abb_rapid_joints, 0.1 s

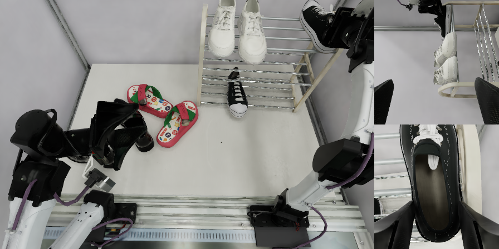R joints -19 99 116 -34 -10 -2, 484 -433 420, 95 -12 -28, -13 -99 -1, 46. L joints -12 35 58 -24 70 90, 138 135 439, 14 -99 2, 0 -3 -100, 86. Camera -119 15 861, 51 1 -86, 2 -100 -1
T_ROB_R: MoveAbsJ [-18.6,98.8,116.0,-34.2,-10.3,-2.4], vmax, fine, tool0;
T_ROB_R: g_MoveTo 46.0;
T_ROB_L: MoveAbsJ [-11.7,35.0,58.0,-23.5,70.2,90.0], vmax, fine, tool0;
T_ROB_L: g_MoveTo 86.0;

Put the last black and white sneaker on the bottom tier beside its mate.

T_ROB_R: MoveAbsJ [-19.0,90.7,108.1,-33.1,-10.3,-2.2], vmax, fine, tool0;
T_ROB_R: g_MoveTo 0.0;
T_ROB_L: g_MoveTo 86.6;
